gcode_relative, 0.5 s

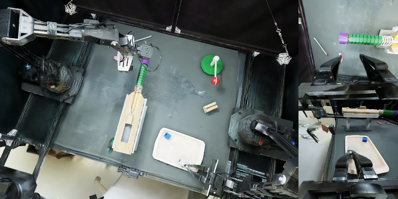R -231 -226 44, 12 95 -28, 99 -10 7, 7. L 140 137 141, 9 -18 -98, -99 -14 -6, 60. Camera -204 -40 936, 24 7 -97, 26 -97 0

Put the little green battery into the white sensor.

T1 G91 G1 X-2.0 Y0.1 Z0.8 A0.1 B0.2 C0.2 S0.0
T2 G91 G1 X0.0 Y0.0 Z0.0 A0.0 B0.0 C0.0 S60.5
